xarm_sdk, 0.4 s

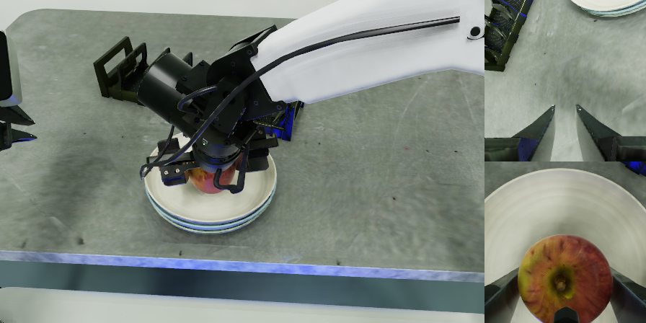R 248 57 64, 48 14 -86, 29 -96 1, 68. L 208 281 156, 58 -21 -78, -80 -28 -53, 16. Camera -150 2 474, 71 2 -70, 5 -100 2
right.set_servo_cartesian([247.8, 57.0, 64.2, 179.4, -30.2, 16.9])
right.set_gripper_position(654)
left.set_servo_cartesian([208.5, 281.2, 156.4, -146.1, -19.1, -83.5])
left.set_gripper_position(157)

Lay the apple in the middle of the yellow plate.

right.set_gripper_position(850)
left.set_servo_cartesian([208.5, 281.2, 156.4, -146.0, -19.1, -83.6])
left.set_gripper_position(165)
